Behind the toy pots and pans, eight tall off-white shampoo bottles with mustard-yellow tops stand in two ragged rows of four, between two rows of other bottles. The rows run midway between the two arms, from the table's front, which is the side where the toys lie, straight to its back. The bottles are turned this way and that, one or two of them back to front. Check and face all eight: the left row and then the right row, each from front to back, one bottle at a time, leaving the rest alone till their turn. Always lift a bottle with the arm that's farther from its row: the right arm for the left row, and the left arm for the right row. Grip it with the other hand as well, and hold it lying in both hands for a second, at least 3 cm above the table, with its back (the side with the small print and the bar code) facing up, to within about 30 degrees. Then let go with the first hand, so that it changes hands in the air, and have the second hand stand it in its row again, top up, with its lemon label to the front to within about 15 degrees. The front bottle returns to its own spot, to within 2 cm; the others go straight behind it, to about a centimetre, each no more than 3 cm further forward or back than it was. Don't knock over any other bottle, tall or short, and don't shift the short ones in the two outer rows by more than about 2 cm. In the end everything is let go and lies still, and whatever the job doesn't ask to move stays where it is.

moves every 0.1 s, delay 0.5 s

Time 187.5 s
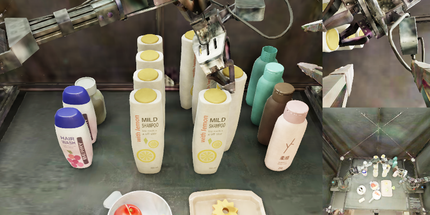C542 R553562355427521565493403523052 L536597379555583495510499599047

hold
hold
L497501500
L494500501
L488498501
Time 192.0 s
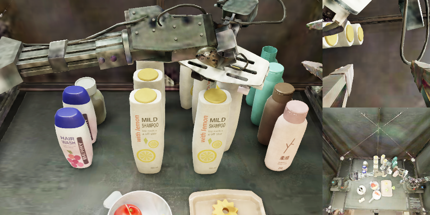C542 R555561355427520565493403523052 L533594374535575556415501552051

R499501499 L499500508
L498499506
L499500505
L499500505
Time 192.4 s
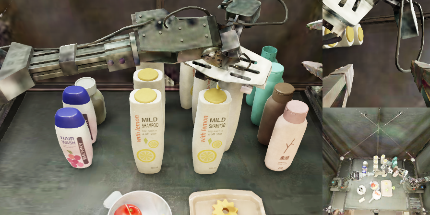C542 R555562355427521565493403523052 L536596377536575556415501553051

L498499505
L498500504500500501460
L499500502501500501460
L500499501501500500460
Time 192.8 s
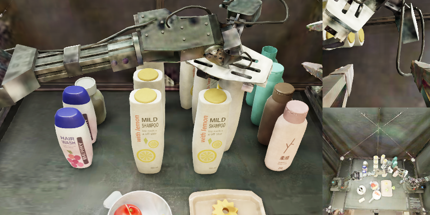C542 R555562354427521565493403523052 L536596378536575556415501552051

L499499501500500500460
L500499500501500500460
hold
hold
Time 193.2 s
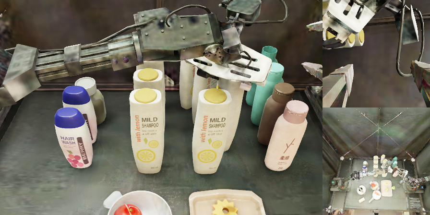C542 R555562354427521565493403523052 L536596379535575556415501553047

hold
hold
L500498500500505500490
L501496499500510500490
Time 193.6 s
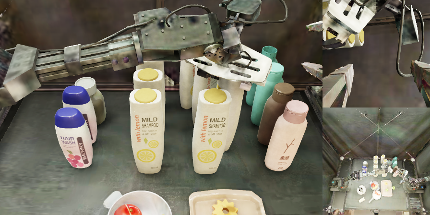C542 R555562354427521565493403523052 L536596379535575557415500552047

L501494498499516500490
L501494498499520500490
L501494499499522499490
L501494499498522498490
L502494499498521498490
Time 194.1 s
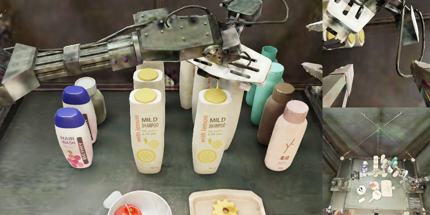C542 R555562354427521565493403523052 L536596380537574556417499556047

L502494498498521498490
L501494498498522499490
L500494498498522498490
L499495498497521498490
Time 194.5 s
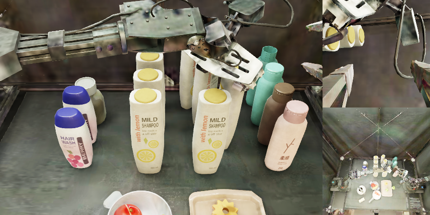C542 R555562354427521565493403523052 L537596379550574544436498577047

L499495499497520498490
L499496498497521499490
L499498499497521499490
L500497500497517498490
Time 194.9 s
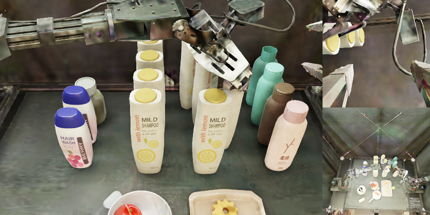C542 R555562354427521565493403523052 L538596379560575528461497592047

L501498501497514498490
L502499499497508498490
L502499500497503498490
L503498500
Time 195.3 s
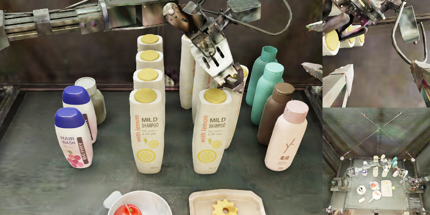C542 R555562354427521565493403523052 L538596379565575510488497599047

L503499499
L503499499
L503499499
L503498498
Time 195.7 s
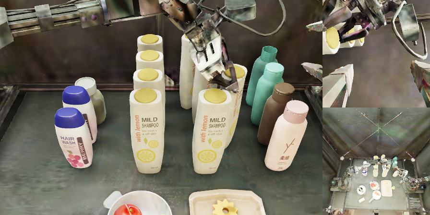C542 R555562354427521565493403523052 L537596379566575501500498600047

L502499498
L502498497
L502498497
L501498498
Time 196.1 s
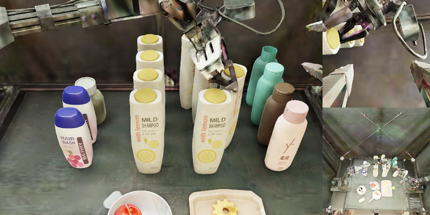C542 R555562354427521565493403523052 L537596379567575501500499600047

L501499498
L501498498
L500498498500500500514
L500498498500500500506
